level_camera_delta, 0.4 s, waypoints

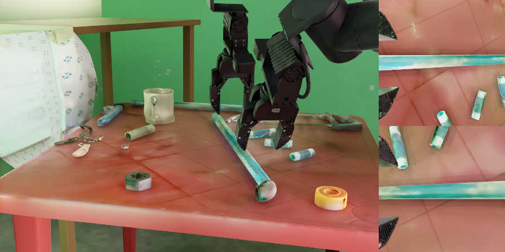R 108 279 1182, 2 96 27, -99 5 -10, 69. L 149 289 915, -6 82 56, 99 0 11, 66. Camera 373, 0 26 96, 100 0 0

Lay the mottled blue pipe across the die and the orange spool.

R503499505502498500496 L497499504500500500499
